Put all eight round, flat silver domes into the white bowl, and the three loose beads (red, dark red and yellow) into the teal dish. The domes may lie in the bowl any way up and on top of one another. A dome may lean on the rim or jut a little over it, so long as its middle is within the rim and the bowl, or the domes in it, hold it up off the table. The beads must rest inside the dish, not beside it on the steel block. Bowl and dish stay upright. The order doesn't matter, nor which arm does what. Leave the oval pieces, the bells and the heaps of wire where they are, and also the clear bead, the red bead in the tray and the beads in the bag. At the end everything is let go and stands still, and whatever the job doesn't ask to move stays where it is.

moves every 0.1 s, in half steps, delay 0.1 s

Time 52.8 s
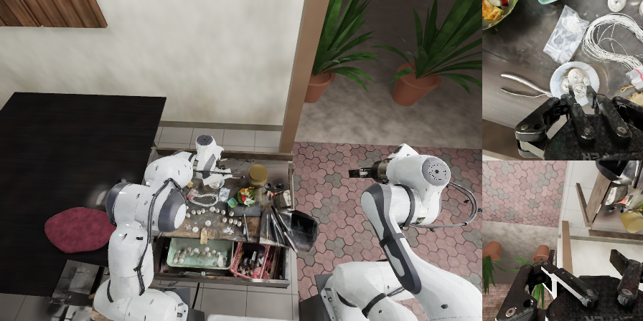C557 R604713365493587549400498491088e600672214 L458804407501600500406501466027e430669316

L505506513500504500490
L503506512
L501502508
L500500502500500500514
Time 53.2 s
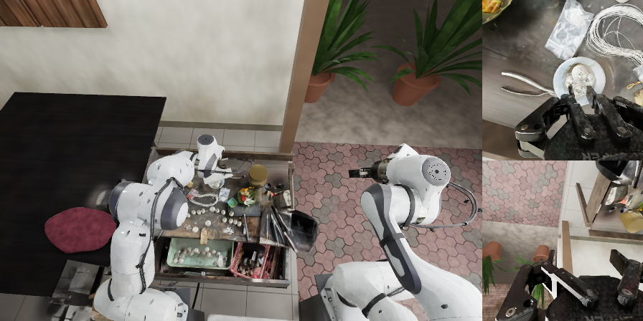C557 R604713365493587549400498491088e600672214 L459805410501600500406501467027e431671318

L500500498500500500508
L500500498500500500508
hold
hold
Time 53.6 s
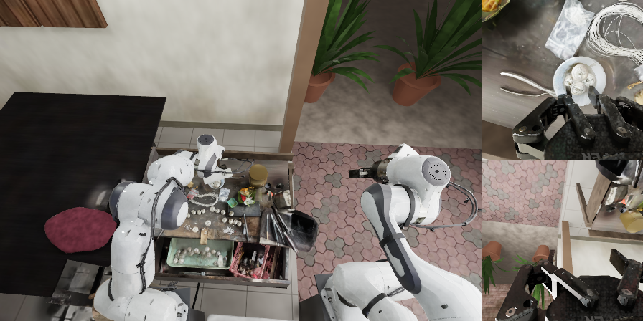C557 R604713365493587549400498491088e600672214 L459806410501600500406501467035e431671318

hold
L499486494500502500500
L497476488
L495478457498504500500
L491486433
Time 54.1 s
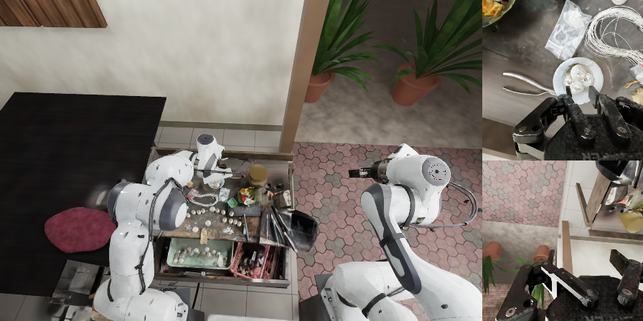C557 R604713365493587549400498491088e600672214 L458803408500600500405501468035e430669316

L494496445
L493496451502502500500
L494500443
L492500425
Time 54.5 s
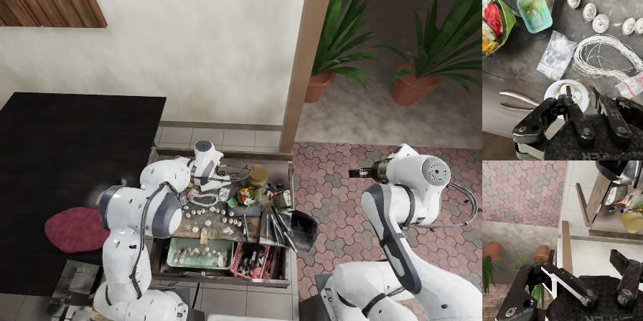C557 R604713365493587549400498491088e600672214 L457802397500600499405500470035e429663310

L494496449502502498500
L493496453
L493500441
L491500422500502500500
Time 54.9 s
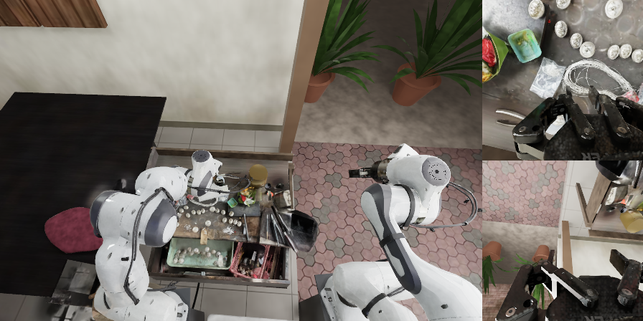C557 R604713365493587549400498491088e600672214 L456802385501600500404500471035e427658304

L494496447
L495496453
L494500443500502500500
L491498422
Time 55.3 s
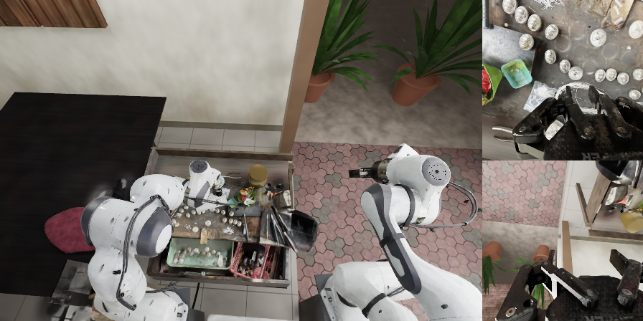C557 R604713365493587549400498491088e600672214 L454802373500600500404500472035e426654297

L494496447
L495500459500502500500
L496504459
L495504451
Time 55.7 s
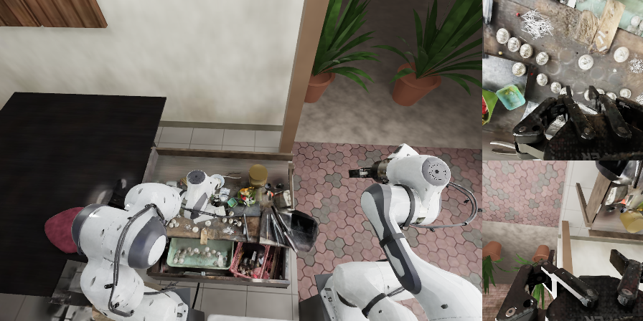C557 R604713365493587549400498491088e600672214 L453802362500600500403500474035e425651291

L494500461
L497500473
L498508484500502500500
L499510488
